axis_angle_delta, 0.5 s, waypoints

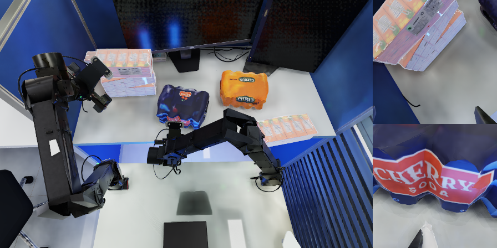R 198 61 41, 86 -8 -51, -8 -100 2, 0. L 249 319 299, 67 -12 -73, -59 -69 -43, 87. Camera -181 38 828, 47 -2 -88, -3 -100 1

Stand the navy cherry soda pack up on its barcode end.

right position: 0.5 -0.2 -0.6; rotation: -0.02 -0.97 -0.24 5.7
left position: 0.3 2.2 0.9; rotation: 0.56 -0.25 0.79 6.8; gripper: 8.8
